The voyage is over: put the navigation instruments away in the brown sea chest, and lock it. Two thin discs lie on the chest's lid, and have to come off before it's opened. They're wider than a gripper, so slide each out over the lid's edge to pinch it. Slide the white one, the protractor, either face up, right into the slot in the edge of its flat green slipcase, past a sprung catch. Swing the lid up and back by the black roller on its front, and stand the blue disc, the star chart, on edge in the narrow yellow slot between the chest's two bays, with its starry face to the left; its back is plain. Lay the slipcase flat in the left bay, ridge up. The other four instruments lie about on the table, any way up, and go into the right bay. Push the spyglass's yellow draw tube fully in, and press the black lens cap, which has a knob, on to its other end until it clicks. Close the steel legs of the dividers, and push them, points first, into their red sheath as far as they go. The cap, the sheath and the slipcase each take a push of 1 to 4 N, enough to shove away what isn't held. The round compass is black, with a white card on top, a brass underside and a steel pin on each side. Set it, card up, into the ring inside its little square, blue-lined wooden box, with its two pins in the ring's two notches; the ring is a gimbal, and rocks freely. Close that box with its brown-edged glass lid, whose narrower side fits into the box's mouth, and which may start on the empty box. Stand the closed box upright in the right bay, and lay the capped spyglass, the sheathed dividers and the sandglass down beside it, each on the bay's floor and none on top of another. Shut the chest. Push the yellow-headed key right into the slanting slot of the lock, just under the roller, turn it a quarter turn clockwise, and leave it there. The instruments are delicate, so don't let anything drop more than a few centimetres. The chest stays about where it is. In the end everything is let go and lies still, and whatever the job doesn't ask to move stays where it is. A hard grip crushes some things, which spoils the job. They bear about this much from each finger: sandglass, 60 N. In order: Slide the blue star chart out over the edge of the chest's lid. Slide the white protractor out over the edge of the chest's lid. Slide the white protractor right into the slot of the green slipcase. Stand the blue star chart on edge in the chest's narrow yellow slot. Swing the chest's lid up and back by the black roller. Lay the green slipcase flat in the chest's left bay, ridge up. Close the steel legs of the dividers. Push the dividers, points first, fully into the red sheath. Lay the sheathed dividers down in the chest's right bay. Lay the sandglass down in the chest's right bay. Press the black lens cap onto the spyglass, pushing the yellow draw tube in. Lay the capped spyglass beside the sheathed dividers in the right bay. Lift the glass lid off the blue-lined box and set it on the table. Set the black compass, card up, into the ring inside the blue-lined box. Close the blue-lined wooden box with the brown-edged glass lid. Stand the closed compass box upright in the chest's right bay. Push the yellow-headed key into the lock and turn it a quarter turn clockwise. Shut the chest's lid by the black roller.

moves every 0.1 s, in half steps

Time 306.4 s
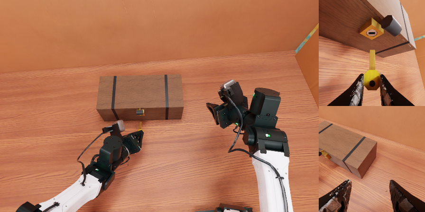C564 R544655336458557570586501551050 L481698321549548572570429500025

L496506522
L497502520
L495496524
L497494525
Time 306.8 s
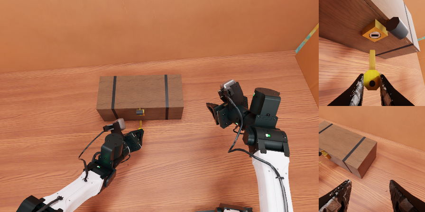C564 R544655336458557570586501551050 L481700324548549572570429502025

L497498525
L498498516
L498496516
L498494519
